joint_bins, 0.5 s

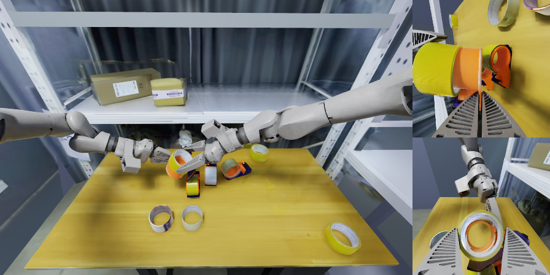R joints 55 -36 -136 -97 80 10 23, 528 120 207, 12 84 -53, 99 -10 6, 99. L joints -41 52 127 -58 50 -49 44, 589 164 150, 25 -82 -51, 2 53 -85, 4. Base. Camera 51 28 649, 82 0 -58, 1 -100 0

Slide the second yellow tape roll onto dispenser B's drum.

124 136 132 143 134 125 145 127 128 128 128 128 128 128 128 0 128 128 128
